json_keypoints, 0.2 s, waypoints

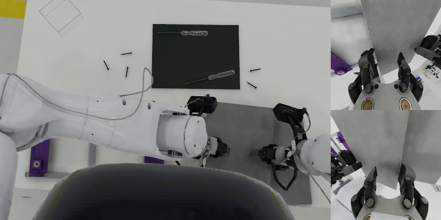R 261 -247 96, 2 40 -92, -6 -91 -40, 61. L 265 -119 95, -2 -41 -91, -3 -91 41, 61. Camera 183 0 1062, 18 2 -98, 10 -100 0
{"right": {"points": [258.3, -295.1, 205.7, 263.9, -210.1, 112.0, 258.7, -284.3, 79.5]}, "left": {"points": [267.9, -69.0, 203.9, 263.8, -155.4, 111.4, 266.5, -81.6, 77.9]}}

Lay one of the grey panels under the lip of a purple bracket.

{"right": {"points": [257.8, -235.0, 215.6, 260.3, -148.2, 123.6, 258.6, -220.6, 89.9]}, "left": {"points": [264.5, -17.6, 213.4, 261.6, -105.0, 121.8, 263.5, -32.3, 87.7]}}
